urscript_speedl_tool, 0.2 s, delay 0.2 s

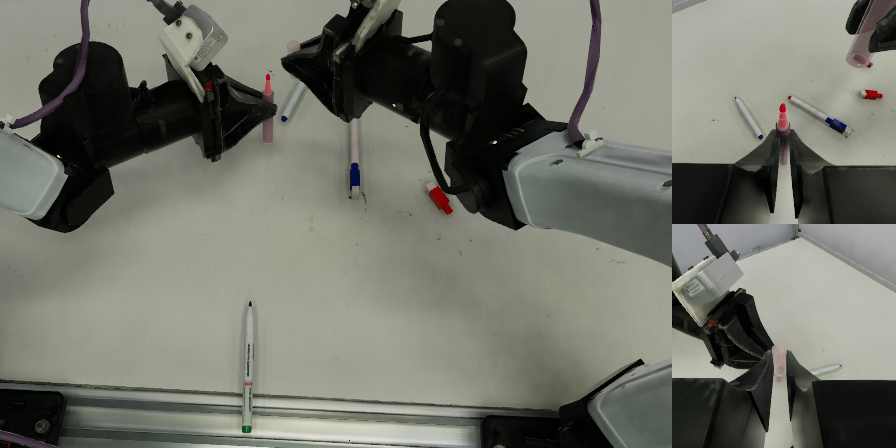R -32 508 428, -81 8 57, 58 5 81, 13. L -77 608 447, 82 16 54, 56 -10 -82, 11. Camera 704, 0 90 44, 100 -1 0

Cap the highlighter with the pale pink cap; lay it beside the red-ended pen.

speedl(in_tool([0.004, 0.003, -0.001, -0.02, 0.00, 0.01]), a=5) # right
rq_move(255) # right
speedl(in_tool([0.002, 0.001, 0.004, 0.01, 0.02, 0.00]), a=5) # left
rq_move(255) # left
